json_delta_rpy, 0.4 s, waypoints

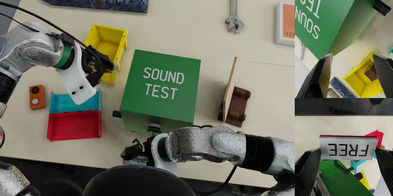R 169 27 135, -6 57 -82, -7 82 57, 65. L 325 122 223, 17 -52 -84, -39 74 -54, 50. Camera 81 -3 683, 40 4 -92, 11 -99 0

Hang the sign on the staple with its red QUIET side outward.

{"right": {"position": {"x": 39.8, "y": 4.2, "z": 110.0}, "rotation": {"roll": 33.4, "pitch": -1.8, "yaw": -1.2}, "grip": 0.66}, "left": {"position": {"x": -11.7, "y": -31.4, "z": 25.0}, "rotation": {"roll": -23.9, "pitch": 21.7, "yaw": 4.3}, "grip": 0.62}}
